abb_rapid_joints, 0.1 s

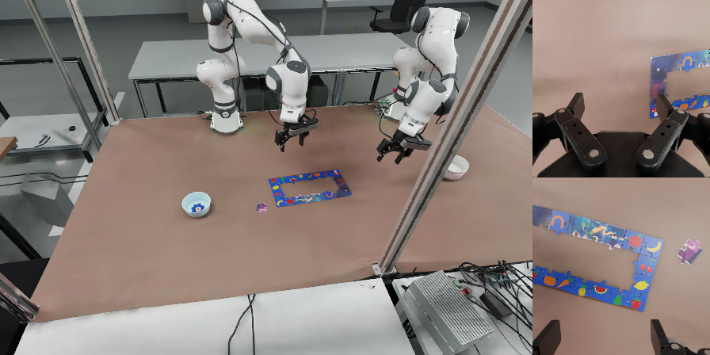R joints 21 9 6 -117 0 126 6, 510 -257 224, 0 0 -100, 36 -93 0, 86. L joints -25 28 -6 -99 -13 134 -22, 587 145 172, 0 -25 -97, 1 -97 25, 84. Camera 1492 -486 987, -73 9 -68, 12 99 0
T_ROB_R: MoveAbsJ [21.4,8.7,5.8,-117.2,0.1,126.0,6.3], vmax, fine, tool0;
T_ROB_R: g_MoveTo 86.3;
T_ROB_L: MoveAbsJ [-25.2,28.3,-5.8,-99.0,-13.4,133.6,-22.4], vmax, fine, tool0;
T_ROB_L: g_MoveTo 83.9;

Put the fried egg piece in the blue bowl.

T_ROB_R: MoveAbsJ [21.3,9.3,5.7,-116.8,0.1,126.0,6.2], vmax, fine, tool0;
T_ROB_L: g_MoveTo 83.8;
